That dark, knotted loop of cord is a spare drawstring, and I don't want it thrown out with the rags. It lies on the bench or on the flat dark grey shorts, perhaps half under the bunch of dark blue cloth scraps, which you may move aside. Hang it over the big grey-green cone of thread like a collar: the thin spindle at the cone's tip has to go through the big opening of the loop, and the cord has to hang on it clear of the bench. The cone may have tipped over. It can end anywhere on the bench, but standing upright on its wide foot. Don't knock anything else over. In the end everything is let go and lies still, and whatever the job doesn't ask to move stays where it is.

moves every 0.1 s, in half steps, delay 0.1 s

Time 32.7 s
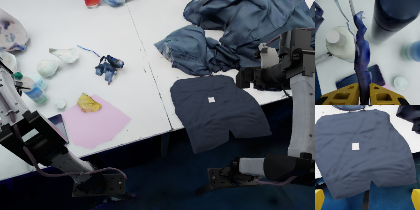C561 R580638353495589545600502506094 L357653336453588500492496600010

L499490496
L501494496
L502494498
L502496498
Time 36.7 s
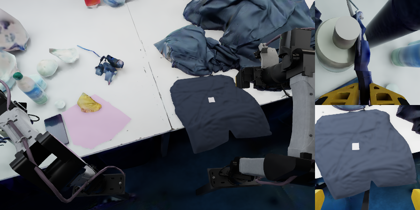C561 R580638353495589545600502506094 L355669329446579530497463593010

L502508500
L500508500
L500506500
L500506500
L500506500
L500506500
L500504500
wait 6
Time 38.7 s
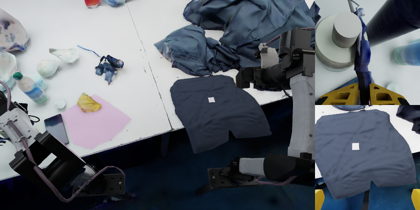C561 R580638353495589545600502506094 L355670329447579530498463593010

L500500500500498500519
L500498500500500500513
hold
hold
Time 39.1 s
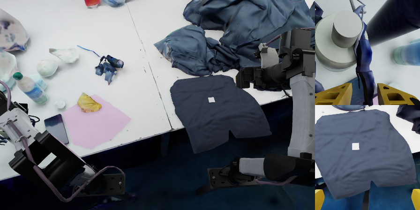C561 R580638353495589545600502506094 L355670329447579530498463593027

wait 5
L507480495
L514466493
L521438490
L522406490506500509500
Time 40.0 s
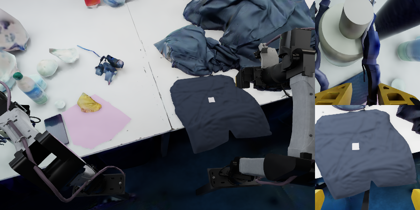C561 R580638353495589545600502506094 L359671327451583527496467594027

L531378488510500512540
L538366484510498512540
L536374485510498512540
L533388489508498512528
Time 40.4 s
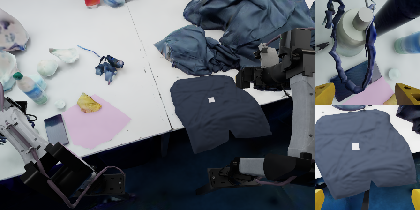C561 R580638353495589545600502506094 L366654322450582527496466594078

L519426496506498509516
L506456501506498509500
L501474504505500507500
L501478504503500507500
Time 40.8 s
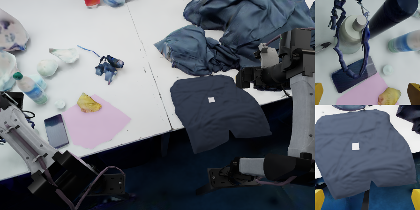C561 R580638353495589545600502506094 L368648321449581528496465594093

L501478504503500507500
L501478504503500507500
L500482502503500505500
L500486500
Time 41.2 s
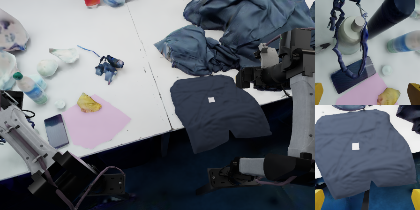C561 R580638353495589545600502506094 L368646322448580529497464593094

L500492500
hold
hold
hold
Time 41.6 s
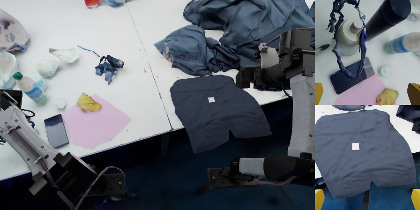C561 R580638353495589545600502506094 L368645322447580529497464593094

hold
hold
hold
hold
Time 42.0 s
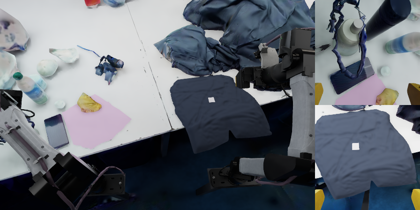C561 R580638353495589545600502506094 L368645322447580529497464593094

hold
hold
hold
hold
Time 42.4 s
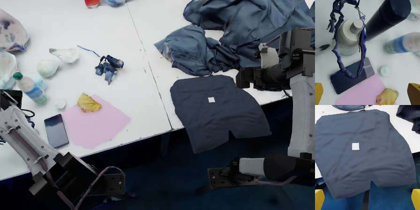C561 R580638353495589545600502506094 L368645322447580529497464593094

hold
hold
hold
hold
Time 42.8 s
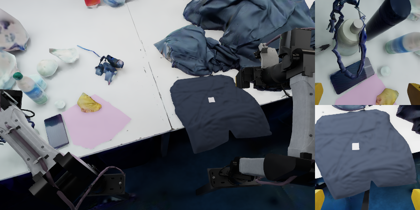C561 R580638353495589545600502506094 L368645322447580529497464593094

done
